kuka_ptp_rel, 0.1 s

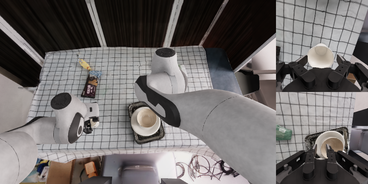R joints 13 11 4 -124 2 125 58, 490 -98 158, -18 0 -98, -98 -4 18, 28. L joints 0 -1 2 -158 0 157 33, 388 260 85, 0 0 -100, -97 -22 0, 85. Camera 226 -11 854, 41 1 -91, 2 -100 0

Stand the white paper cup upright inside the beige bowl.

R: PTP_REL {A1 -0.76, A2 -0.45, A3 -0.59, A4 -0.35, A5 -0.09, A6 -0.21, A7 -1.23}
L: PTP_REL {A1 0.01, A2 0.03, A3 -0.01, A4 -0.03, A5 -0.02, A6 0.08, A7 0.00}
L: GRIP(85.0)
